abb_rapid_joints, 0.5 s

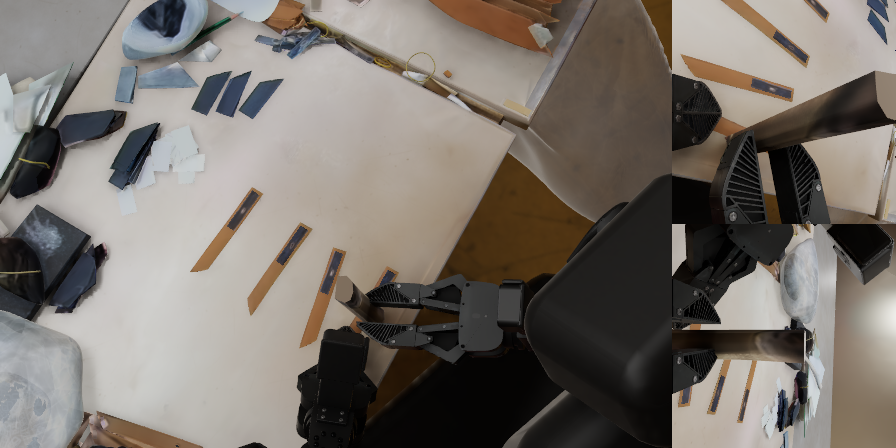R joints -27 -43 105 -117 -29 -10 -47, 230 77 82, 65 69 -31, 71 -70 -5, 24. L joints -54 72 -118 -134 54 13 32, 225 117 19, 44 -48 -76, -74 -68 0, 0. Camera 147 192 1205, 16 -13 -98, -62 -79 0
T_ROB_R: MoveAbsJ [-27.3,-42.6,104.8,-117.0,-29.3,-9.7,-47.5], vmax, fine, tool0;
T_ROB_R: g_MoveTo 23.6;
T_ROB_L: MoveAbsJ [-54.4,72.1,-118.1,-134.2,54.3,12.8,31.9], vmax, fine, tool0;
T_ROB_L: g_MoveTo 0.0;

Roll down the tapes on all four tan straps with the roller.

T_ROB_R: MoveAbsJ [-26.2,-41.4,104.9,-112.8,-26.5,-14.2,-47.5], vmax, fine, tool0;
T_ROB_R: g_MoveTo 0.0;
T_ROB_L: MoveAbsJ [-54.2,71.8,-118.2,-133.8,54.1,12.7,31.8], vmax, fine, tool0;
